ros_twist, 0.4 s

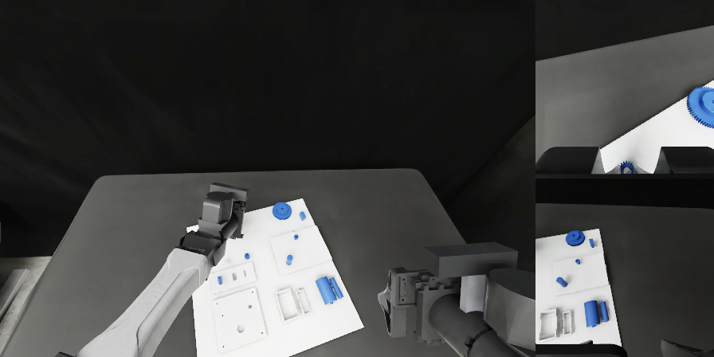R 338 -250 213, 73 0 -69, 1 -100 2, 74. L 598 61 30, 75 -23 -62, -30 -96 0, 12. Camera 269 -7 642, 63 -4 -77, -6 -100 1

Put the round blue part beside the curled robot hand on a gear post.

right_twist: {linear: {x: 0.000, y: 0.000, z: 0.000}, angular: {x: 0.00, y: 0.00, z: 0.00}}
right_gripper: {position: 0.074}
left_twist: {linear: {x: 0.000, y: 0.000, z: 0.000}, angular: {x: -0.01, y: 0.01, z: -0.01}}
left_gripper: {position: 0.026}
